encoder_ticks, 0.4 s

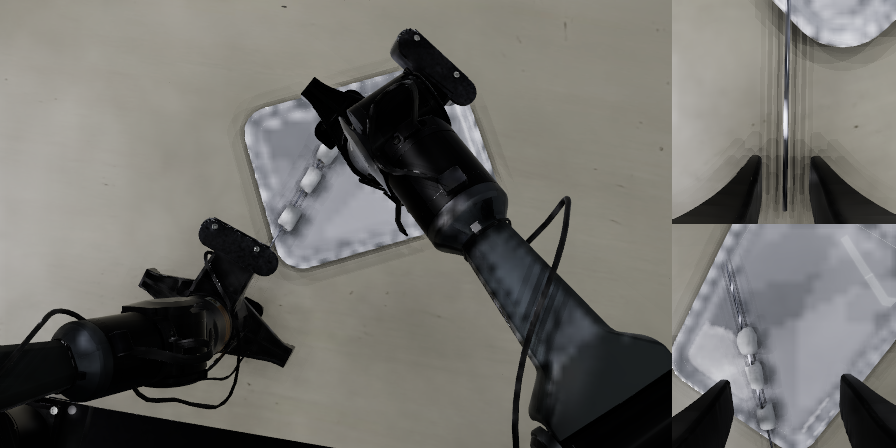R joints 41 111 -88 -3 60 73, 328 -21 138, 23 6 -97, -49 -86 -17, 57. L joints -59 93 -32 24 25 -61, 173 99 21, 27 -7 -96, -33 -94 -2, 23. Camera 70 -27 888, 24 4 -97, 16 -99 0
2519,3310,1047,2014,2736,2883,57,1382,3103,1682,2326,2332,1359,23

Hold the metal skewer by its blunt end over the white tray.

2519,3310,1047,2014,2736,2883,56,1386,3120,1694,2359,2295,1322,0
